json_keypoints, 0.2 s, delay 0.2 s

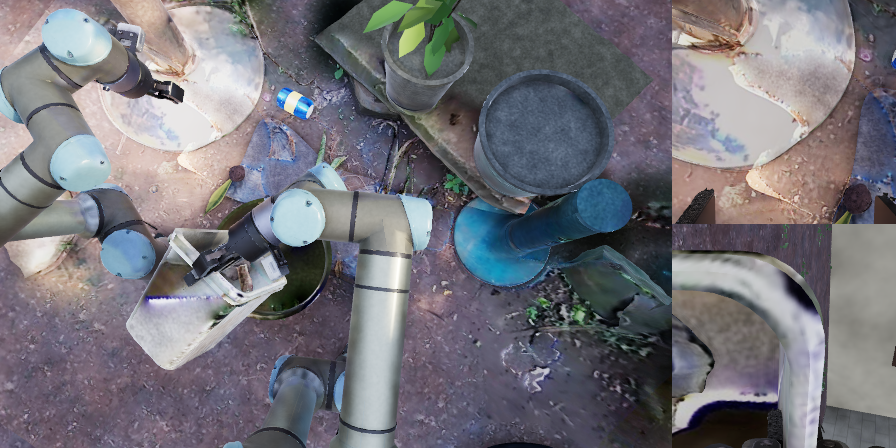R 63 62 455, -83 47 -30, -30 9 95, 14. L 349 380 390, 19 18 -97, 35 -93 -11, 87. Camera 152 -204 1180, 17 12 -98, 49 -87 -2
{"right": {"points": [162.2, 4.8, 491.8, 68.2, 60.3, 439.2, 58.1, 63.3, 471.2]}, "left": {"points": [326.0, 358.0, 506.0, 367.4, 329.8, 384.5, 329.8, 429.5, 395.8]}}

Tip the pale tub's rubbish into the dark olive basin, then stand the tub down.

{"right": {"points": [161.2, 8.3, 485.0, 62.7, 62.8, 442.3, 57.3, 64.3, 461.5]}, "left": {"points": [325.9, 358.0, 506.0, 367.5, 329.7, 384.6, 329.8, 429.6, 395.8]}}
